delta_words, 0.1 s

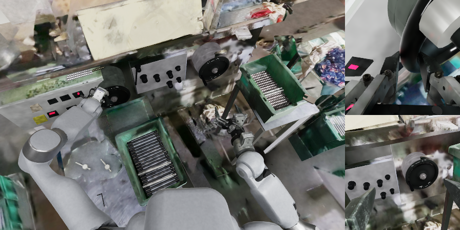R 233 917 505, -16 24 96, 99 0 17, 88. L -424 1150 694, -18 73 66, 83 47 -29, 25. Camera 1129, 0 89 45, 100 0 0

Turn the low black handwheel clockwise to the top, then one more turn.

L right 23 up 24 away 11 tipnear 1 cw 7 tipleft 6 close 5
